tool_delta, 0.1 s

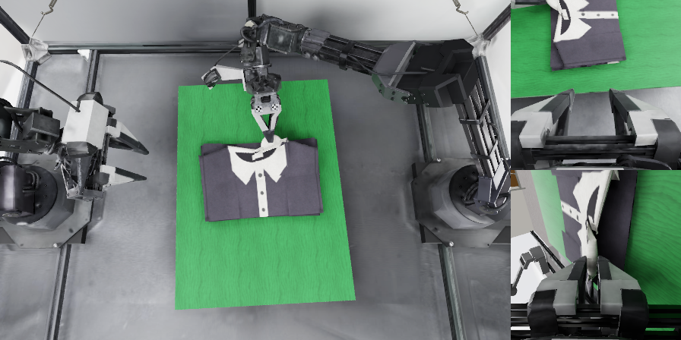R 27 671 279, 12 62 -78, -1 78 62, 11. L -200 564 182, 64 77 0, -1 0 -100, 41. Camera 799, 0 96 29, 100 0 0

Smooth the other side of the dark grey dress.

R500502500503501497489 L500500500500500500501
